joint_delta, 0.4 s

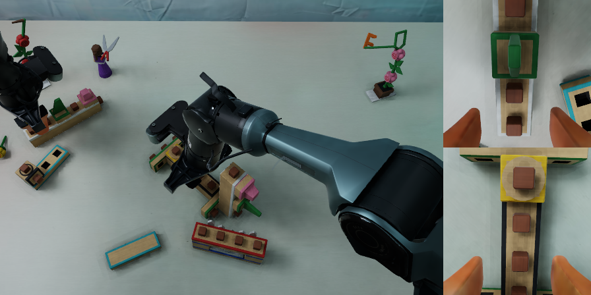R joints 46 118 -85 2 54 -1, 295 18 62, 9 10 -99, 72 -69 -1, 53. L joints 6 120 -90 -2 65 61, 410 345 66, 1 0 -100, -79 -61 -1, 53. Camera -11 -3 706, 48 -3 -88, -2 -100 2

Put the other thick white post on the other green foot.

R497512508502479493501 L502513516504474507501
